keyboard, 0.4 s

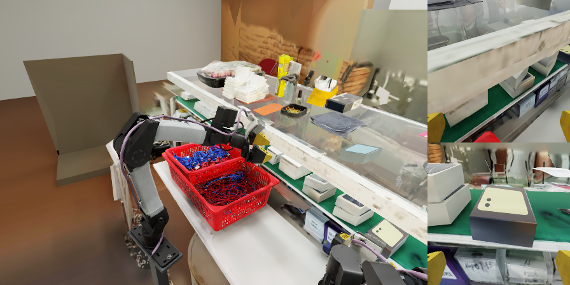R 406 557 403, 81 8 58, 59 -2 -81, 91. L 188 427 716, 96 26 -12, -12 -1 -99, 93. Camera 579, 0 49 87, 100 0 0

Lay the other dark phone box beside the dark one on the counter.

R> d20 r2 w15 i1 e1
